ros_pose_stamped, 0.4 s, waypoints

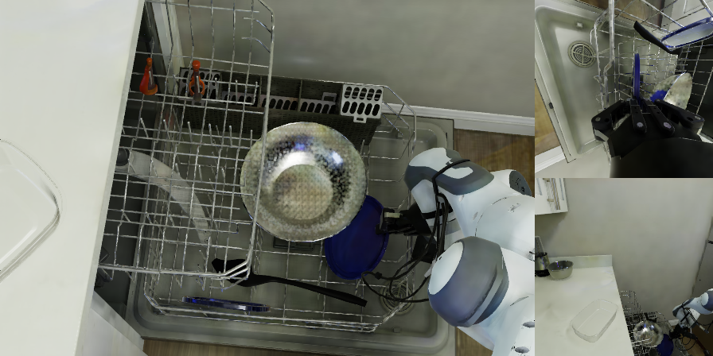R 537 -90 -540, 4 50 -86, 7 86 50, 10. Camera 146 202 852, 34 -4 -94, -1 -100 4
pose: {position: {x: 0.5374, y: -0.0897, z: -0.5396}, orientation: {x: 0.038, y: 0.965, z: 0.261, w: 0.011}}
gripper: {position: 0.0097}

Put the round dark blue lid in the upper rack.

pose: {position: {x: 0.5231, y: -0.1473, z: -0.3692}, orientation: {x: 0.080, y: 0.963, z: 0.255, w: 0.028}}
gripper: {position: 0.0000}
